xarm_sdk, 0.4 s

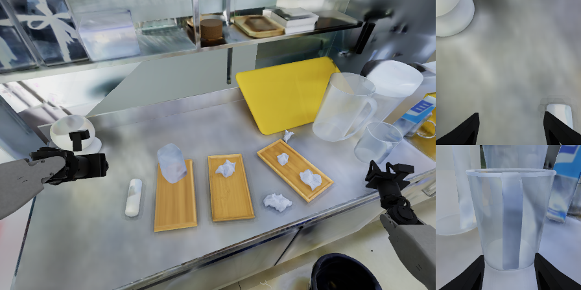R 607 -553 62, 96 -28 1, -28 -96 0, 48. L 589 416 140, 58 4 -81, 8 -100 1, 59. Base. Head -4 47. Camera 164 54 683, 68 -3 -74, -5 -100 0
right.set_servo_cartesian([606.9, -553.2, 62.1, 4.5, -89.6, 159.0])
right.set_gripper_position(451)
left.set_servo_cartesian([588.8, 415.6, 139.9, 179.5, -35.7, 4.9])
left.set_gripper_position(560)
base.move(0.0, 0.0, 0.0)
head.move(-3.8, 47.0)

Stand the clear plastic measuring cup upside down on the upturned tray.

right.set_servo_cartesian([615.5, -556.0, 61.9, 9.3, -89.6, 154.4])
right.set_gripper_position(457)
left.set_servo_cartesian([588.7, 415.6, 139.6, 179.5, -35.6, 4.9])
left.set_gripper_position(569)
